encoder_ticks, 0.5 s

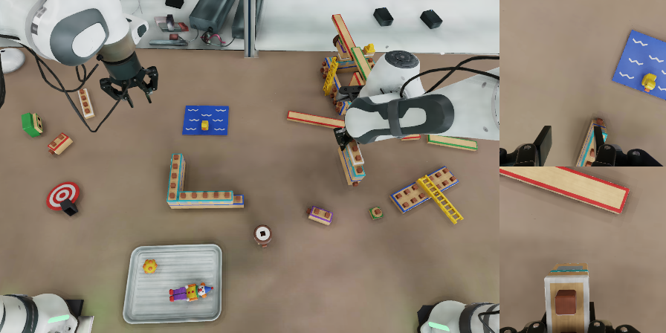R joints 37 20 -14 -127 12 146 6, 507 -304 85, 0 2 -100, 16 -99 -2, 32. L joints 6 11 -31 -113 8 122 -49, 542 300 245, 0 0 -100, 35 -94 0, 44. Camera 11 -1 904, 45 0 -89, 2 -100 1
2470,2273,1889,607,2185,3706,2115,32,2112,2178,1690,760,2139,3439,1489,44

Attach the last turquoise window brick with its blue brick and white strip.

2484,2256,1972,638,2102,3659,1836,0,2112,2178,1690,760,2139,3439,1489,44
